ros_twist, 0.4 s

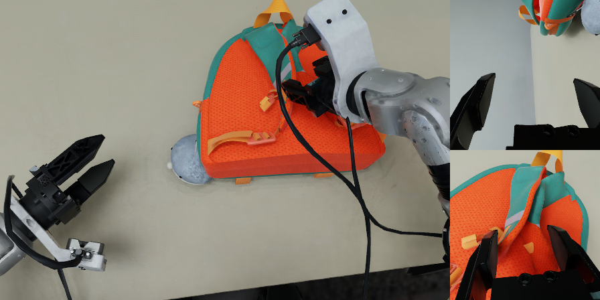R 400 -84 164, 60 41 -68, 56 -83 0, 49. L 300 178 140, 71 -70 -7, -2 9 -100, 82. Camera 100 22 681, 35 0 -93, -1 -100 0

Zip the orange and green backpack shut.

right_twist: {linear: {x: 0.000, y: -0.001, z: 0.000}, angular: {x: 0.00, y: 0.00, z: 0.00}}
right_gripper: {position: 0.050}
left_twist: {linear: {x: 0.000, y: 0.000, z: 0.000}, angular: {x: 0.00, y: 0.00, z: 0.00}}
left_gripper: {position: 0.083}
